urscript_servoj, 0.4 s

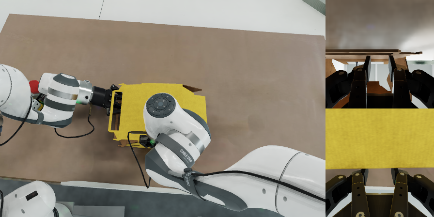R joints 12 -7 45 -133 5 128 52, 265 14 106, 2 0 -100, 4 -100 0, 43. L joints 36 19 -48 -138 -75 132 -35, 467 161 15, 5 -87 -48, 100 6 0, 31. Camera 8 1 965, 43 2 -90, 7 -100 2
servoj([0.2051, -0.1260, 0.7816, -2.3161, 0.0927, 2.2309, 0.9082]) # right
rq_move(129) # right
servoj([0.6349, 0.3397, -0.8457, -2.4101, -1.3115, 2.2981, -0.6175]) # left
rq_move(165) # left

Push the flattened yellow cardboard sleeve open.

servoj([0.1920, -0.0890, 0.7704, -2.2796, 0.0738, 2.2060, 0.8816]) # right
rq_move(127) # right
servoj([0.6128, 0.3714, -0.8331, -2.4173, -1.3060, 2.3549, -0.5953]) # left
